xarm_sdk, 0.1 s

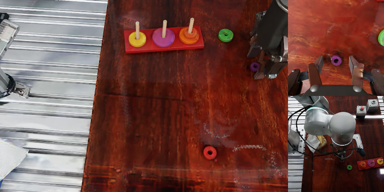R 374 -109 17, 0 0 -100, 18 -98 0, 51. Camera 595 264 557, 3 -45 -89, -100 -8 1
arm.set_servo_cartesian([374.1, -109.4, 16.9, -179.8, -0.3, 10.4])
arm.set_gripper_position(453)

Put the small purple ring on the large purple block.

arm.set_servo_cartesian([373.5, -110.0, 15.9, -179.8, -0.1, 10.2])
arm.set_gripper_position(414)
